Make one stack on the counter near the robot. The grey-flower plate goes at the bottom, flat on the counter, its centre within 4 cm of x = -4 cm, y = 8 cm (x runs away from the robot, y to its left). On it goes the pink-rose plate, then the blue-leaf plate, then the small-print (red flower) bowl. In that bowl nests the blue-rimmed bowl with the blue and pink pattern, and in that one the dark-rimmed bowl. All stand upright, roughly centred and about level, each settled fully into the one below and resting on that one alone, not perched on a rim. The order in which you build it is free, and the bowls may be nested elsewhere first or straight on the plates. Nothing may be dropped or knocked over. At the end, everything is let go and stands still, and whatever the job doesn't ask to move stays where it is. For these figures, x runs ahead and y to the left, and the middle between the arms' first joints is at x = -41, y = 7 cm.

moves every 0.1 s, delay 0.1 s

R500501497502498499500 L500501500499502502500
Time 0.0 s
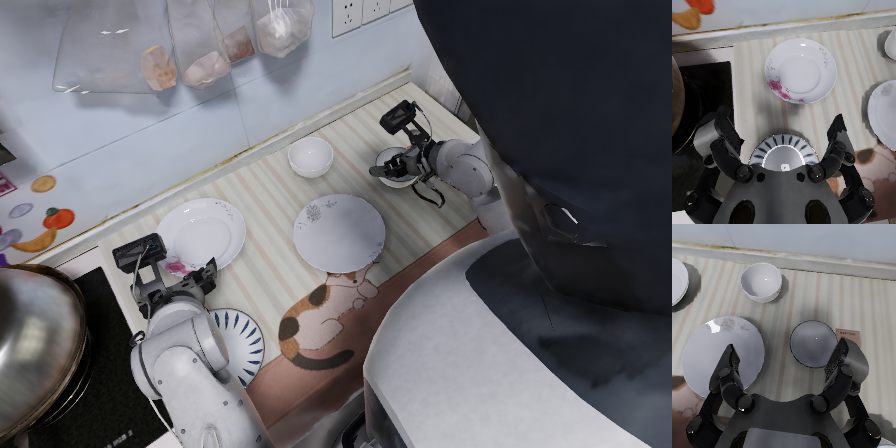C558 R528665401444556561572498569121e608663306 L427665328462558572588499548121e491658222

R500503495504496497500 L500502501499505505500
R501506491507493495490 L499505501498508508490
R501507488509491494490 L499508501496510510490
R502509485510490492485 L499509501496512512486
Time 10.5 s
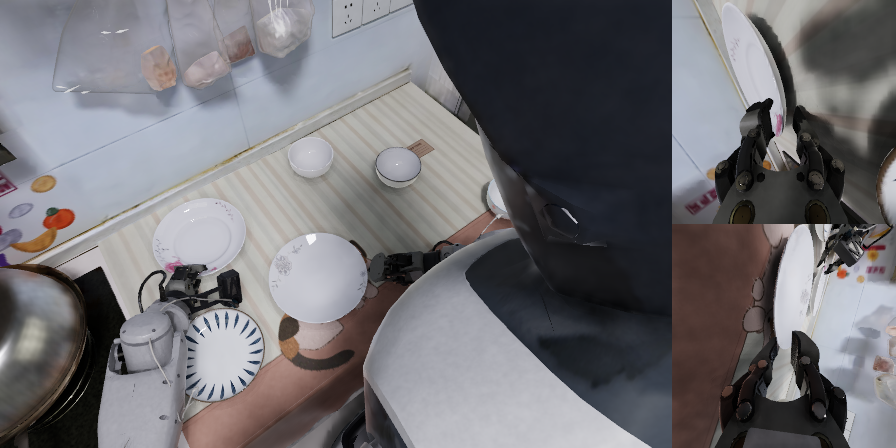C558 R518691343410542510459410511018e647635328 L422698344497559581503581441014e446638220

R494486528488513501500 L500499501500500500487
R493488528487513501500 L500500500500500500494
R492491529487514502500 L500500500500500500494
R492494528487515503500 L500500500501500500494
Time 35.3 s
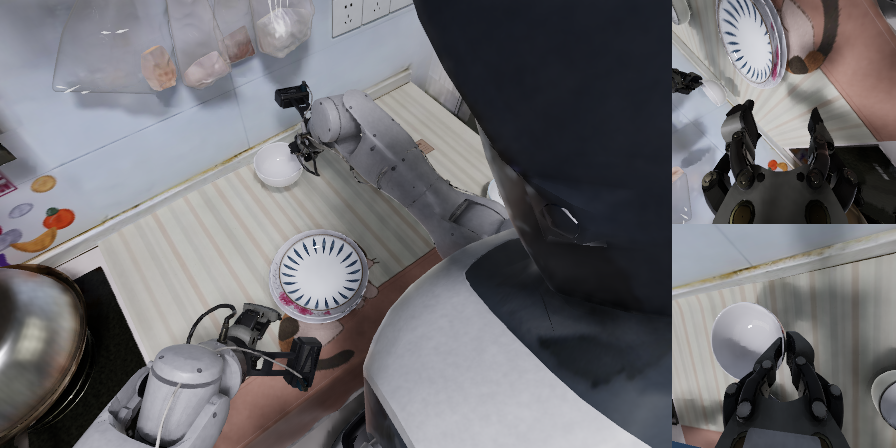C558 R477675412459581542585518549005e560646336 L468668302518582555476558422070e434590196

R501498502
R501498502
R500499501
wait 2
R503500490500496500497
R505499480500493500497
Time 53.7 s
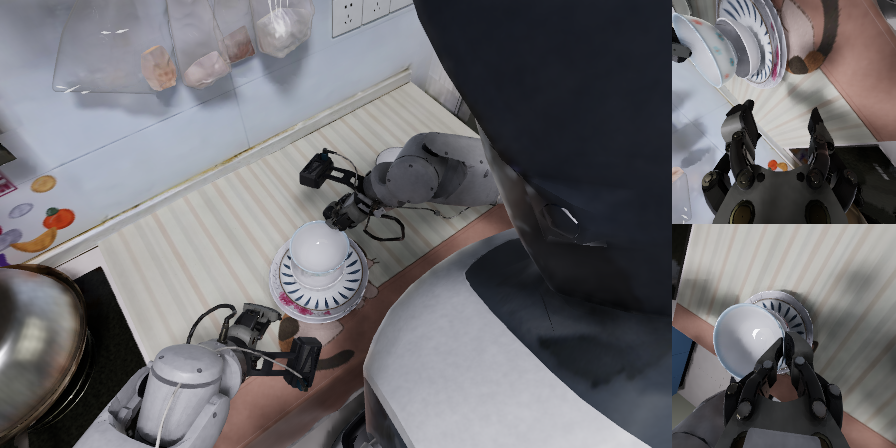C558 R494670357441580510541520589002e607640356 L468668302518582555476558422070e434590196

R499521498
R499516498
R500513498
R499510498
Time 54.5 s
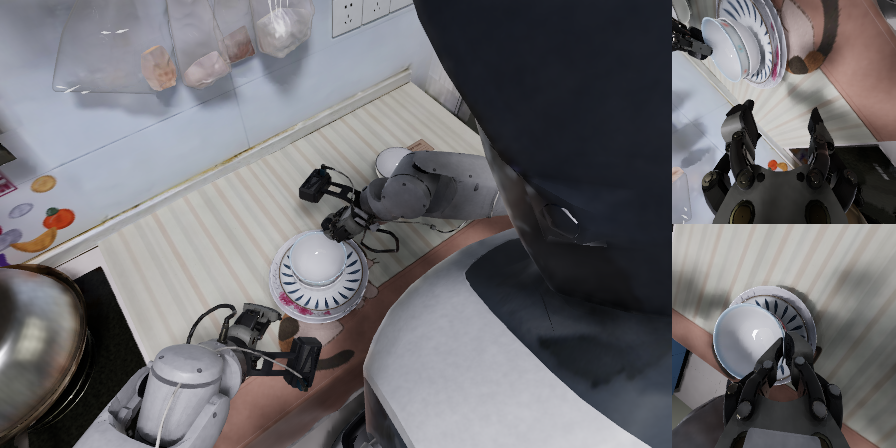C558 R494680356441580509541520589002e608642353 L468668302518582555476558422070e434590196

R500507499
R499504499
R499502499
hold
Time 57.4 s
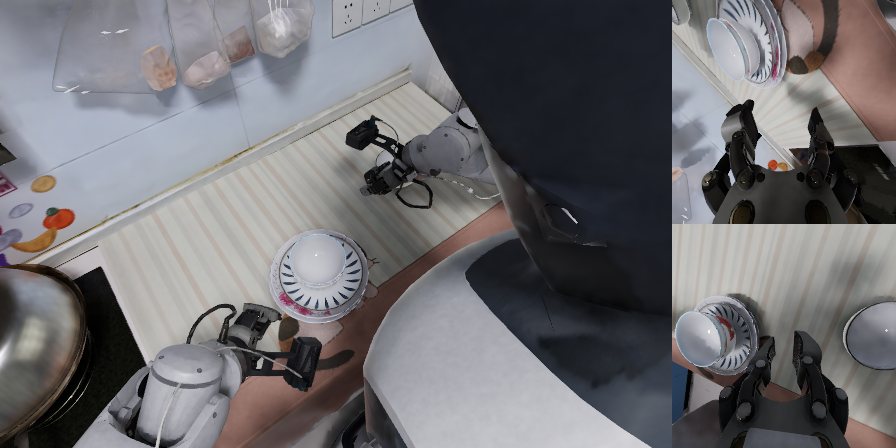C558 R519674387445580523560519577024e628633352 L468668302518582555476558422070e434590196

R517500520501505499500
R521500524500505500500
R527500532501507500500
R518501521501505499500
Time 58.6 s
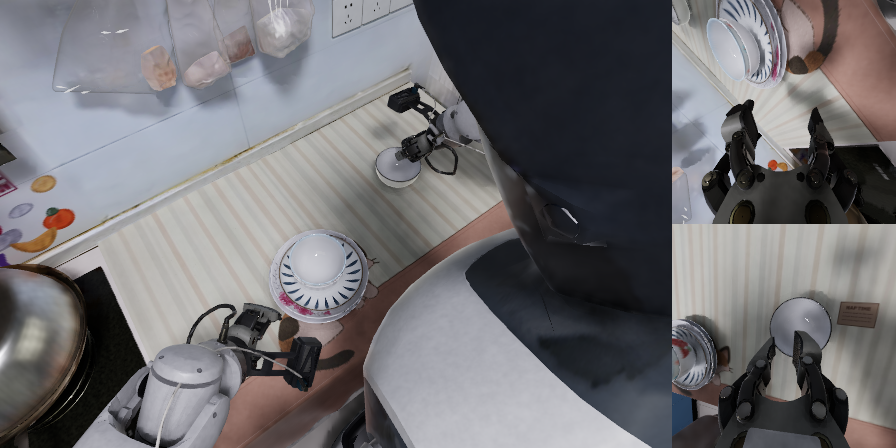C558 R541676414452580535575518563024e638626350 L468668302518582555476558422070e434590196

R520506522500505499500e501503496
R514506517500504500500
R511504514500503500500
R507502510
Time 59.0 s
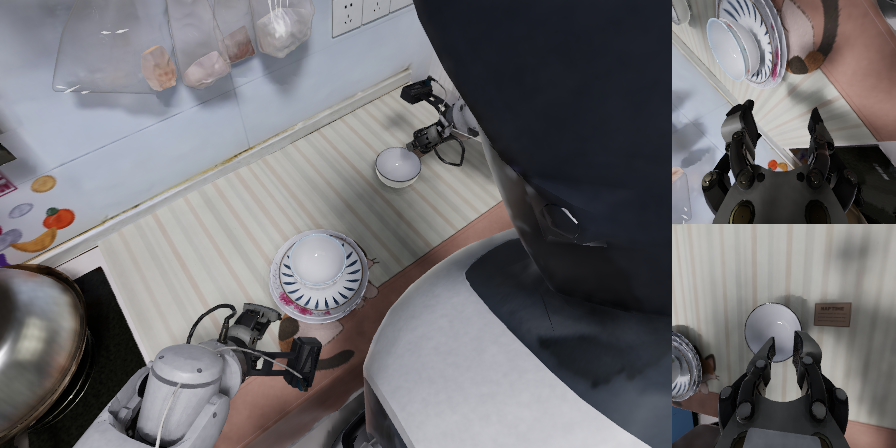C558 R547678420454581537578517560024e638626349 L468668302518582555476558422070e434590196

R505503508500502501500
R504503506
R504504505
R504503505500501500500
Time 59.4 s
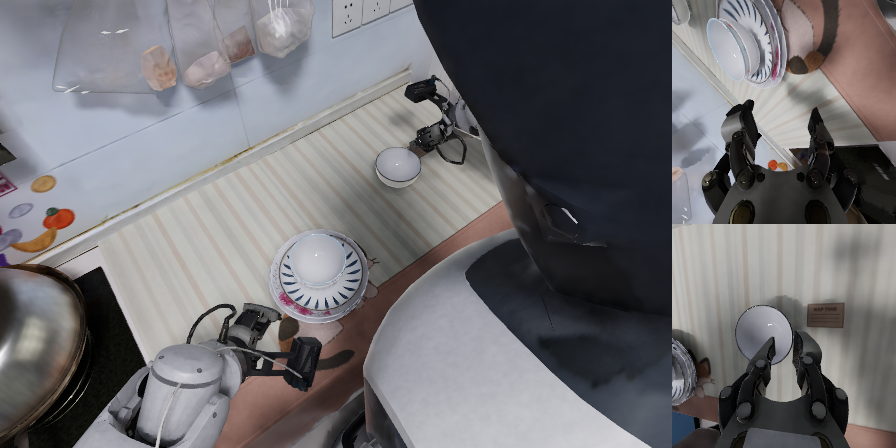C558 R549680422454581537579518558024e638627349 L468668302518582555476558422070e434590196

R504502505
R503502505501502500500
R503503505
R502502503
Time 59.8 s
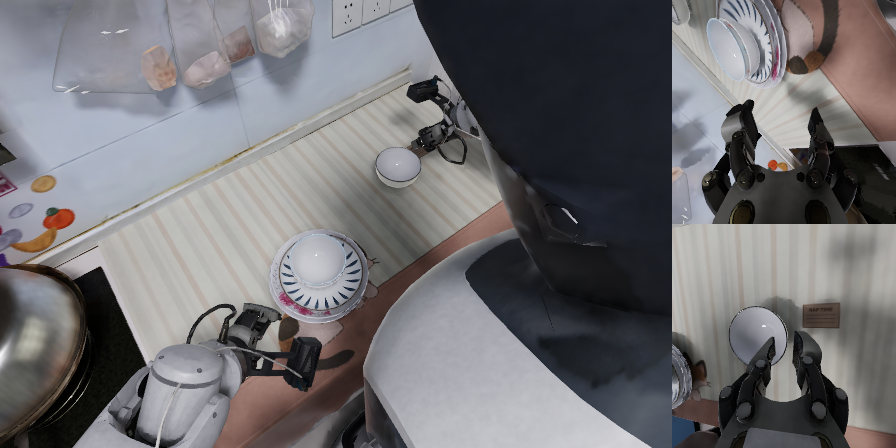C558 R550681424455581539580517557024e638627349 L468668302518582555476558422070e434590196

hold
hold
hold
R498505500
R498511499
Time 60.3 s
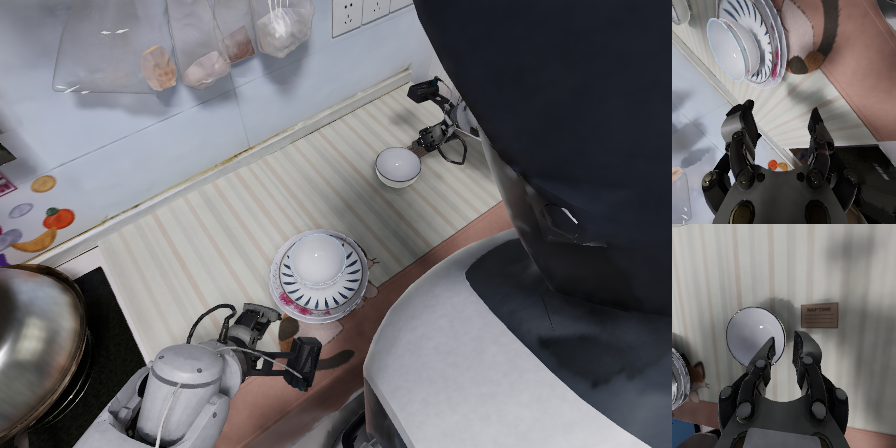C558 R550682424455580539581517557024e638627348 L468668302518582555476558422070e434590196

R497516497
R498517497
R498515497
R498513497
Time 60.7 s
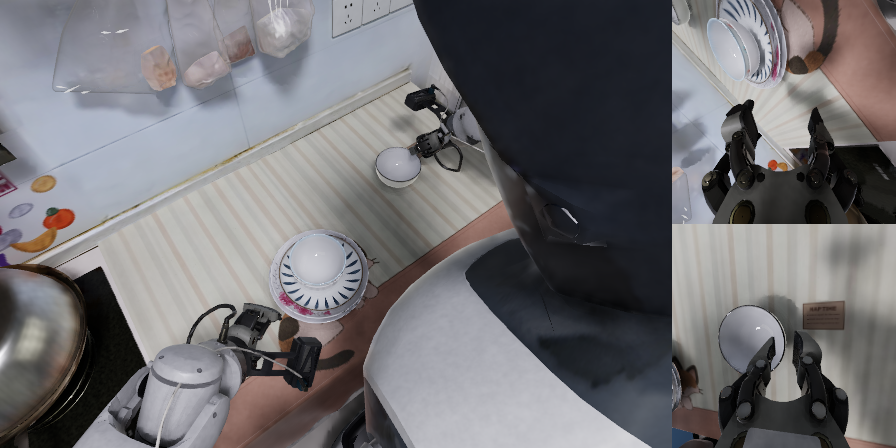C558 R549688423455580539580517557024e637629348 L468668302518582555476558422070e434590196

R498507499500500500476
R499503499500500500476
R500500500500500500488
hold
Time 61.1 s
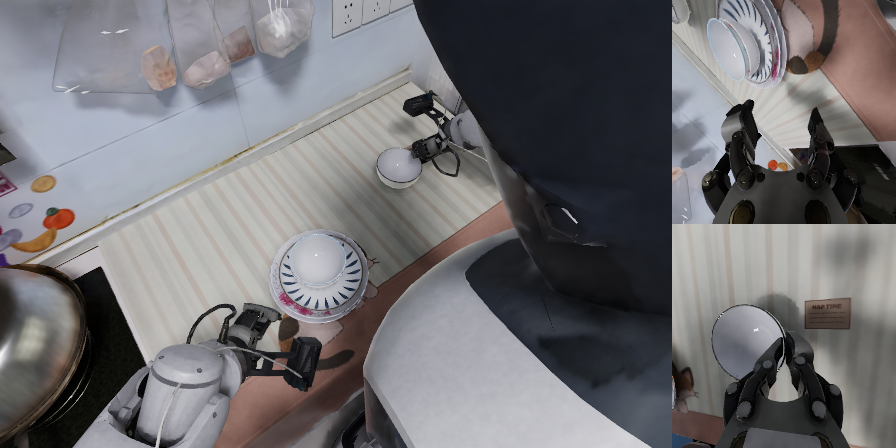C558 R549690423455580539580517557003e637631347 L468668302518582555476558422070e434590196

hold
hold
R499492500
R499485499
R498472500
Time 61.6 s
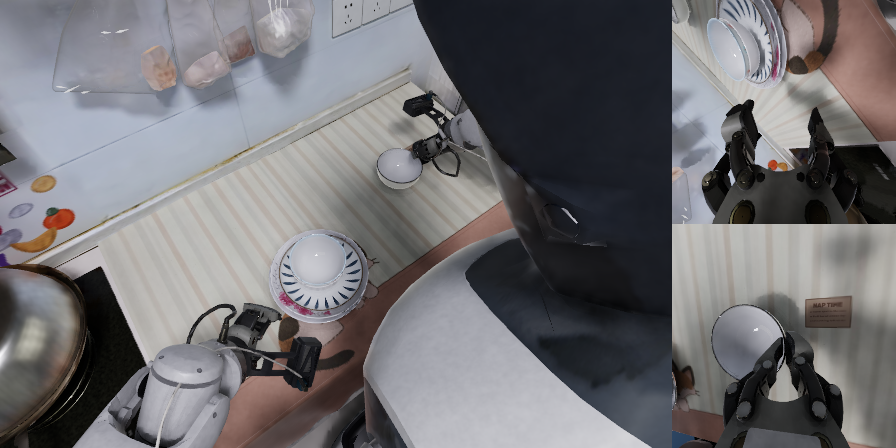C558 R549689422456581538580517557003e637629348 L468668302518582555476558422070e434590196

R497464500
R497463500
R497465499
R498479500
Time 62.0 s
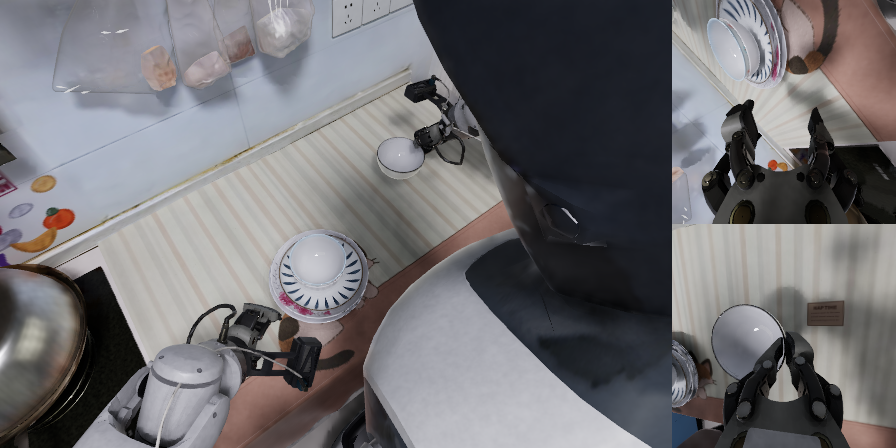C558 R548676421456581538581517557003e638626349 L468668302518582555476558422070e434590196

R499490502
R500498501
R500498501
R500498501
R500498501
R500498501
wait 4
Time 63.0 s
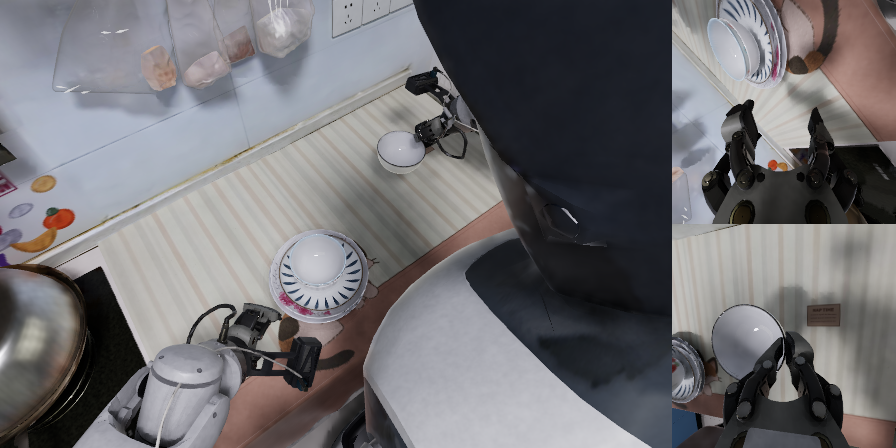C558 R548674421455581539580517557003e639625350 L468668302518582555476558422070e434590196

hold
R494498493500498500498
R488497486500497500498
R481496478500495500498
R477496472500493500498
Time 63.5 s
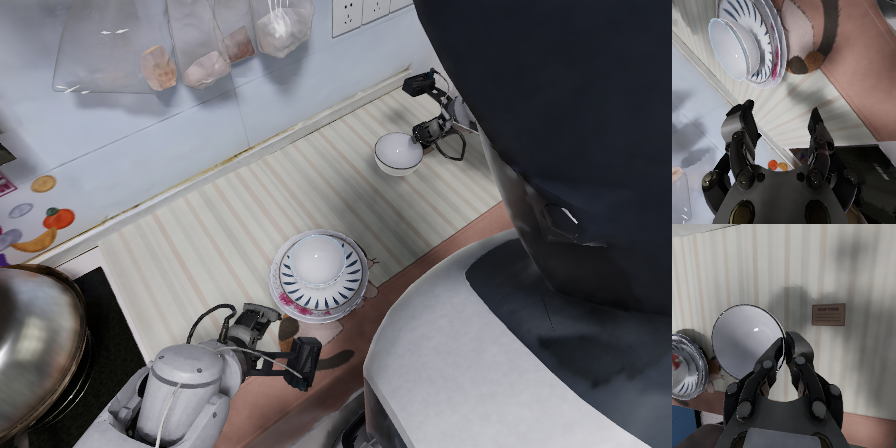C558 R543672415454581537578517561003e638626350 L468668302518582555476558422070e434590196

R480496476500494500498
R480496477500495500498
R477495474500494501498
R474494471499493501498
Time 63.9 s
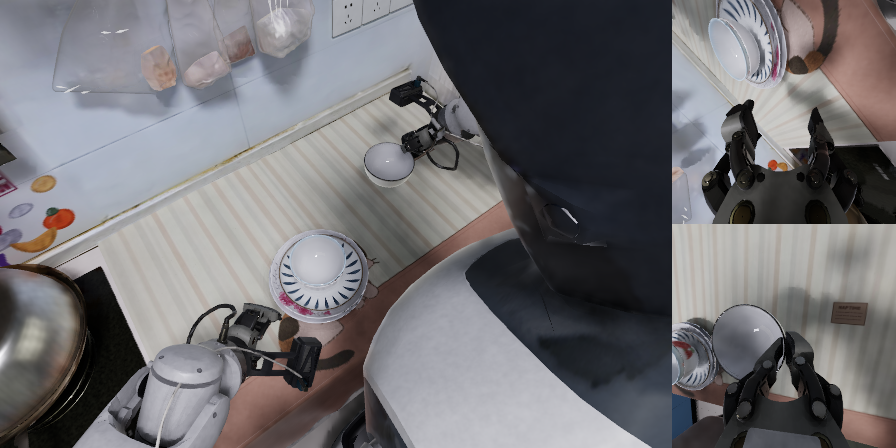C558 R536671407451581534573517566003e636627351 L468668302518582555476558422070e434590196

R475495471500493500498
R474494471500493500498
R475494470500493501498
R474493471500493501498e485513501
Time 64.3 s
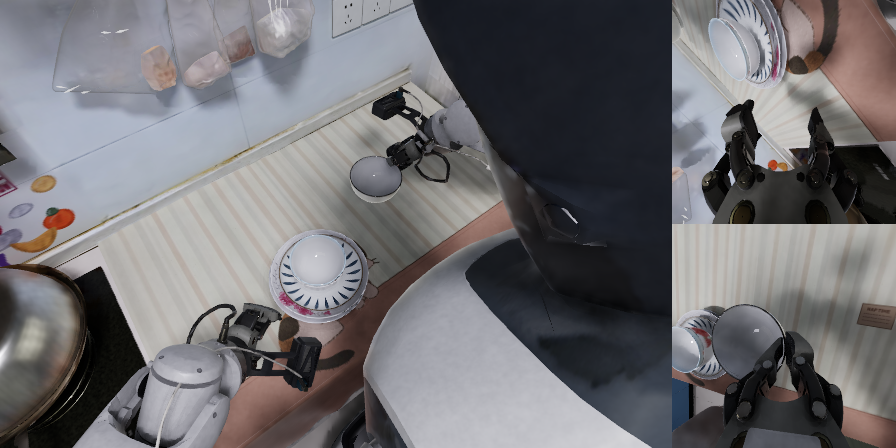C558 R526668395449581529566517573003e631630352 L468668302518582555476558422070e434590196

R475494470500493500498e483513502
R473494470499493501498
R474494471500493501498
R474493471500493501498
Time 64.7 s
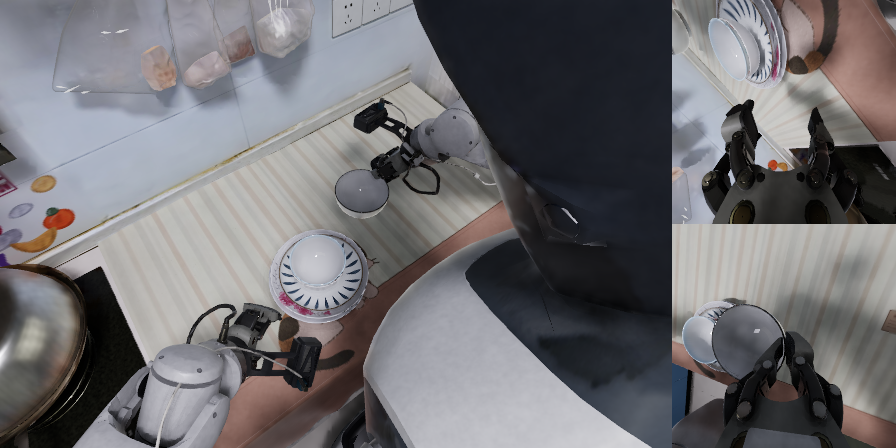C558 R516666383446581524560517578003e624634354 L468668302518582555476558422070e434590196

R474493470500493501498
R474493470500493501498
R474494470500493501498
R474494470500493500498e479498510
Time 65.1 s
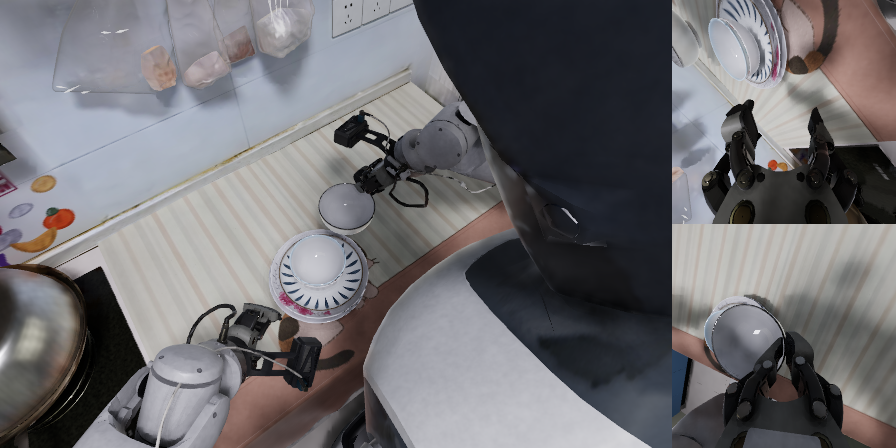C558 R508664374444581519553517583003e618636356 L468668302518582555476558422070e434590196

R474494470500493500498e478496512
R475493471500493501498
R476494471500493501498
R478507473500494500498
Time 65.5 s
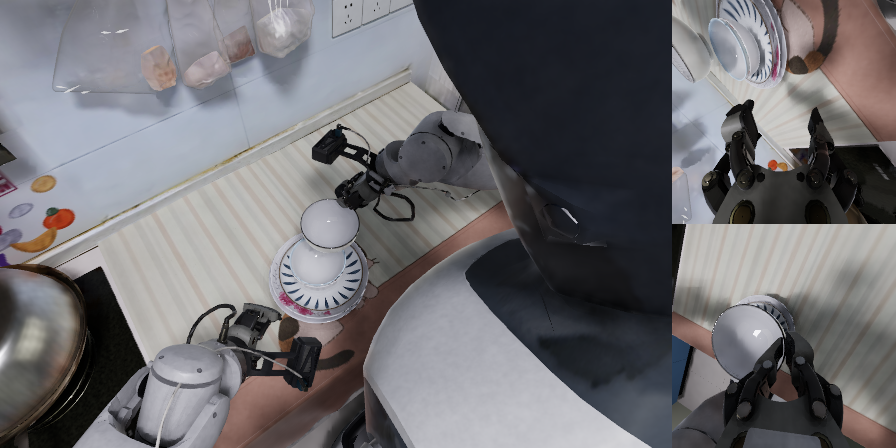C558 R499662362443581514546517587003e610636358 L468668302518582555476558422070e434590196

R480518477500495500498
R488518485499496500498e492502500
R495518492e500500500
R499519500
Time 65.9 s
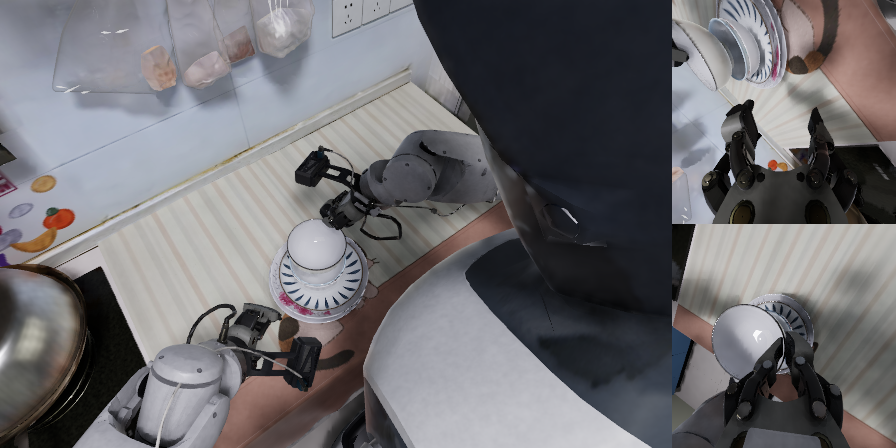C558 R493667356441580511541518590003e605638358 L468668302518582555476558422070e434590196

R501521500
R501518498
R501514499
R500512499
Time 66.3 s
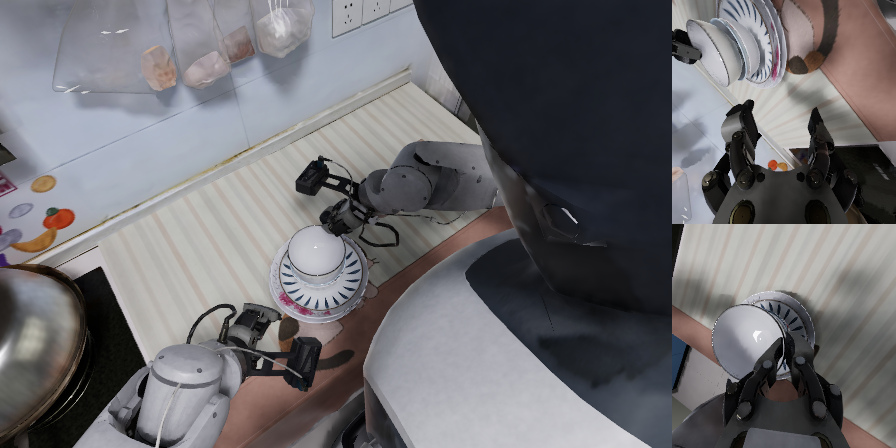C558 R493674356442580511541518589003e606639357 L468668302518582555476558422070e434590196

R500510499
R500509499
R500509498
R500509498
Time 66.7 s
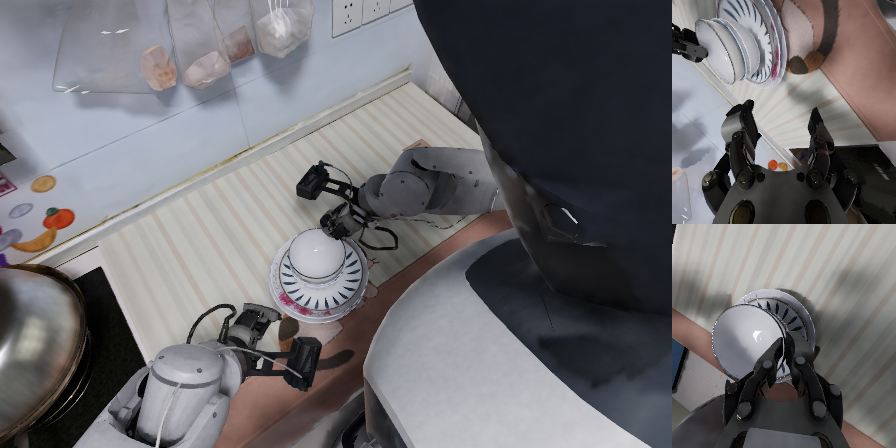C558 R493677357442580511541518589003e607640356 L468668302518582555476558422070e434590196

R500508498
R500505499
R500503499
R499502499
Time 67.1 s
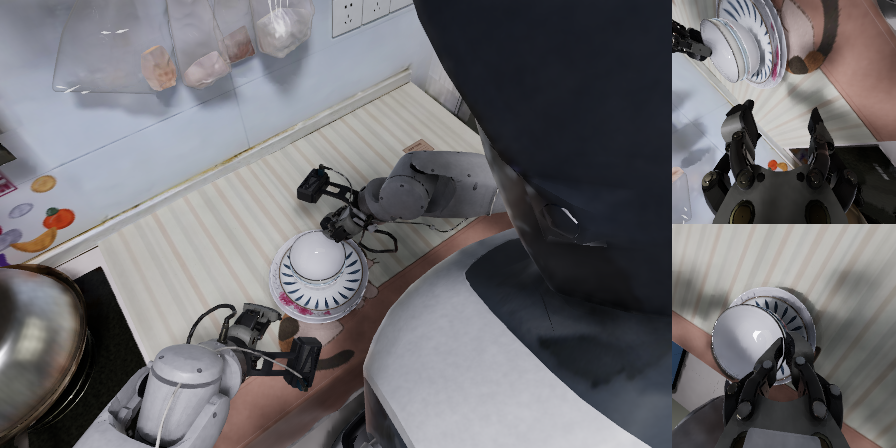C558 R494678356442581511541518589003e607640355 L468668302518582555476558422070e434590196

hold
hold
hold
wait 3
R500500500500500500514
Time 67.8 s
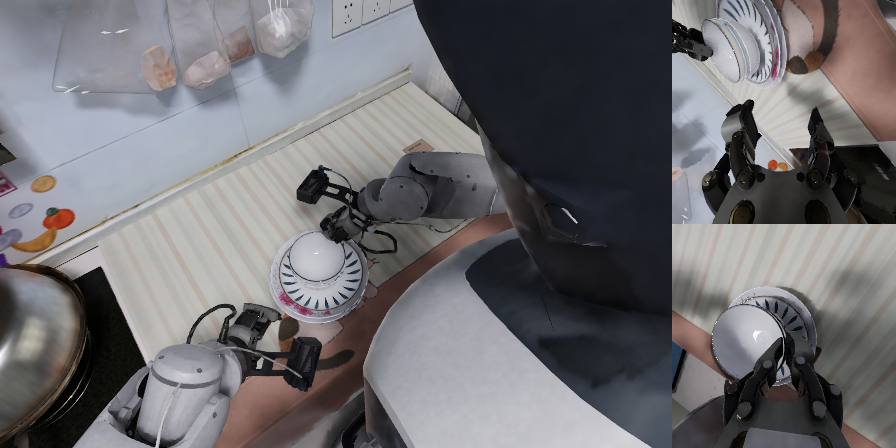C558 R493679356442581511541518590003e607641355 L468668302518582555476558422070e434590196

R500500500500500500514
R500500500500500500511
hold
hold
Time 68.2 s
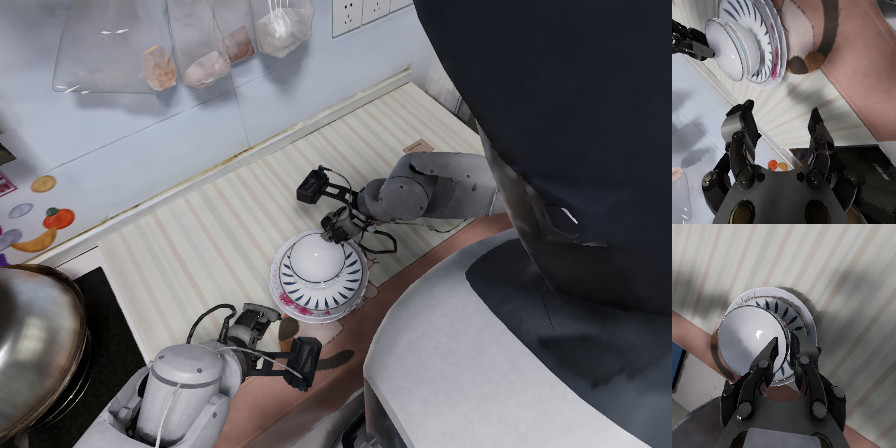C558 R493679356442581511541518590016e607641355 L468668302518582555476558422070e434590196

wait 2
R501500500500500500508
R501499500500500500509
R500493500500500500506
R500487500
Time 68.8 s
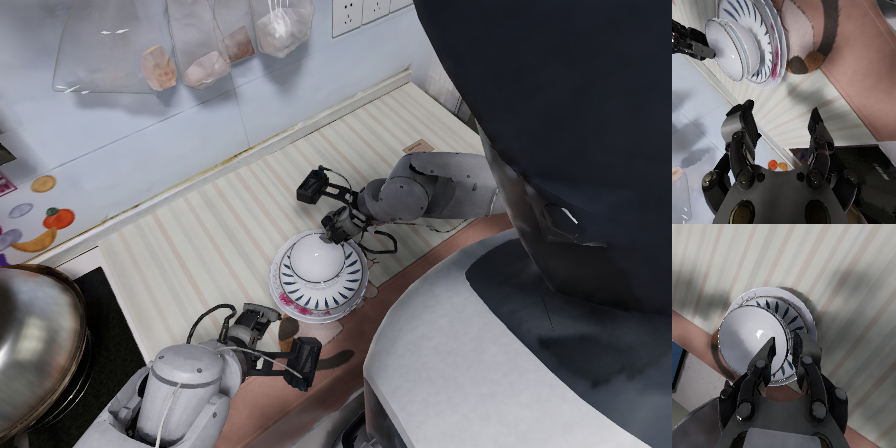C558 R493677356442581511541518590024e607640356 L468668302518582555476558422070e434590196

R503476504501501500505
R507469506501500500505
R517466516501500501521
R526468524500501501519
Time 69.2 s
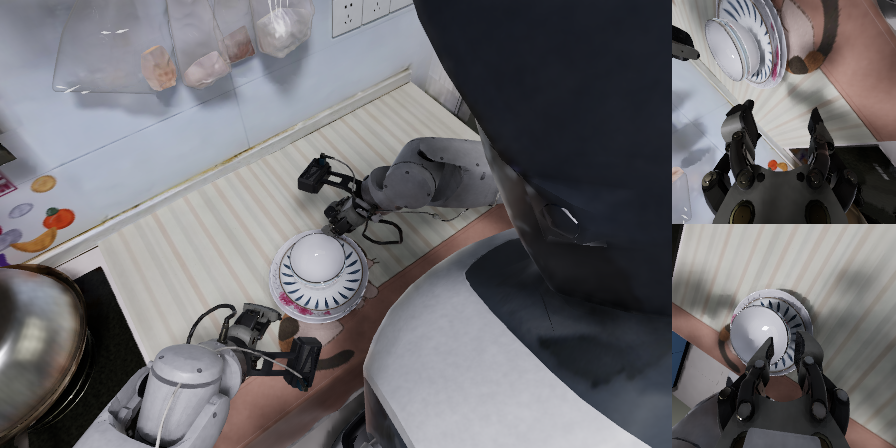C558 R496668358442581510540518590035e609636358 L468668302518582555476558422070e434590196

R530472528501501500527
R529474526501501500518
R523479521501501500518
R518484517501501500510e518481505
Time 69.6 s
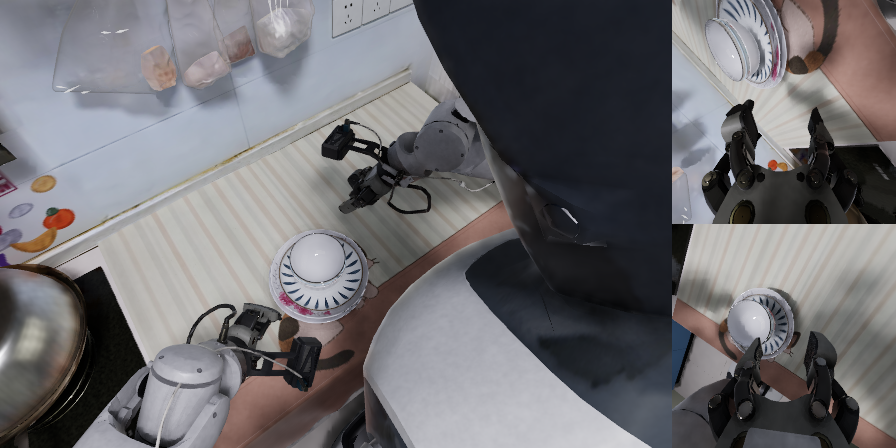C558 R507657367441580511541518590065e618630360 L468668302518582555476558422070e434590196

R510492508500500499506e510486504
R505497506
hold
hold
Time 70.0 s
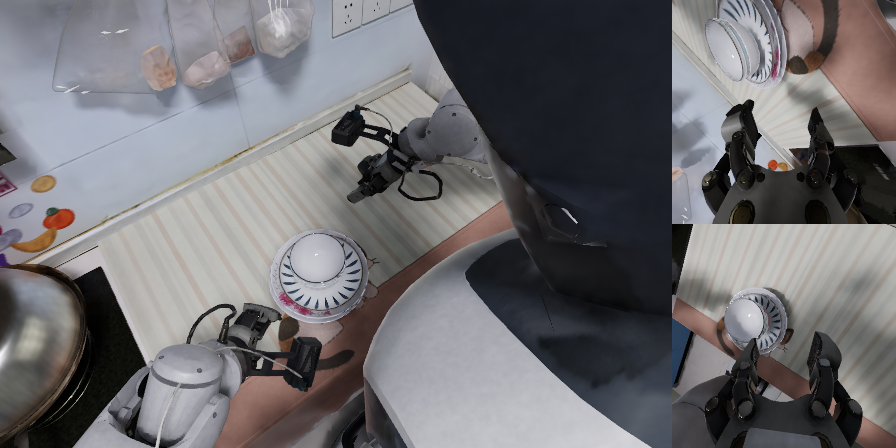C558 R509655369442581511541517590070e621627361 L468668302518582555476558422070e434590196

hold
hold
hold
hold
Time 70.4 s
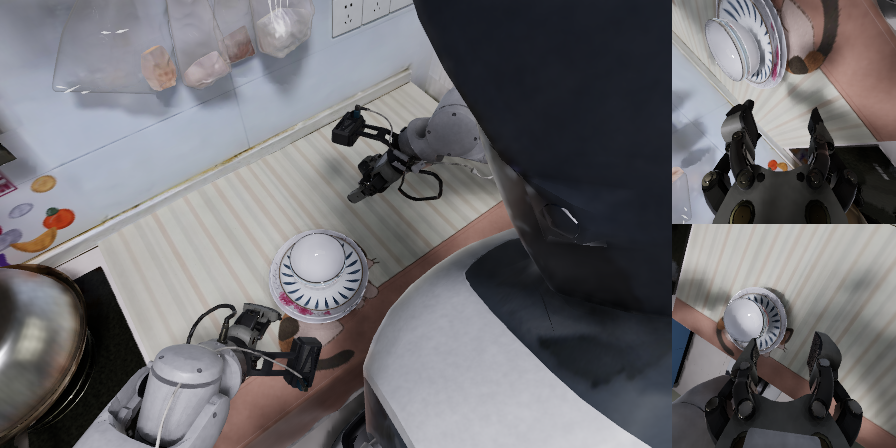C558 R509655369442581511541517590070e621626361 L468668302518582555476558422070e434590196

hold
hold
hold
hold
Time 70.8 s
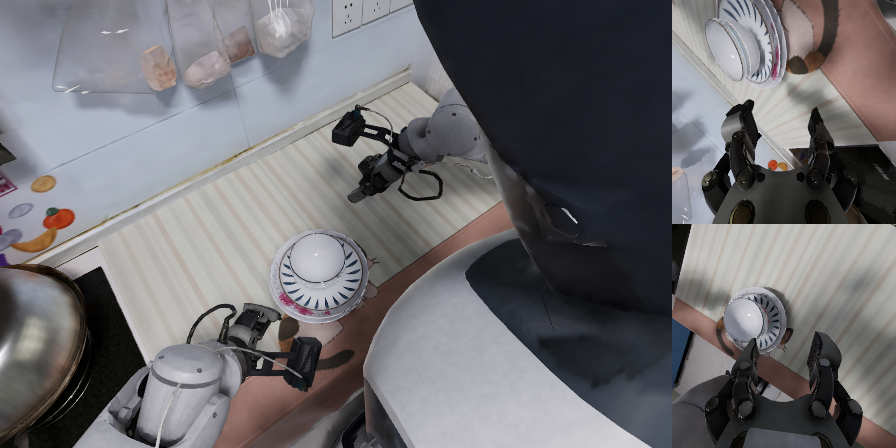C558 R509655369442581511541517590070e621626361 L468668302518582555476558422070e434590196

hold
hold
hold
hold
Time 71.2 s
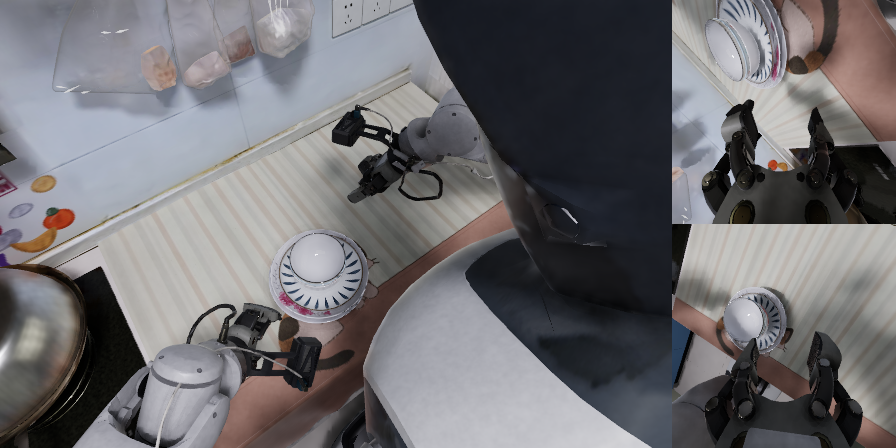C558 R509655369442581511541517590070e621626361 L468668302518582555476558422070e434590196

done
